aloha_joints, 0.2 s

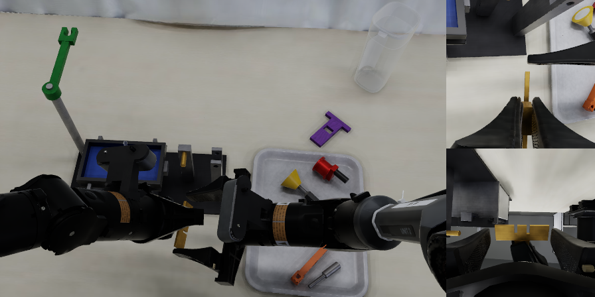R joints 17 107 -34 -63 -54 19, 220 23 112, 9 90 -43, -100 8 -4, 80. L joints -48 84 -39 -10 16 -38, 222 44 125, 34 -43 -84, -9 -90 43, 8. Camera -15 -45 743, 50 4 -86, 8 -100 0
[-0.834, 1.471, -0.681, -0.171, 0.283, -0.663, 0.08, 0.288, 1.866, -0.599, -1.093, -0.935, 0.325, 0.80]

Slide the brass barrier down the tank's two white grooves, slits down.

[-0.831, 1.472, -0.682, -0.174, 0.281, -0.658, 0.00, 0.204, 1.793, -0.555, -1.202, -0.949, 0.376, 0.80]
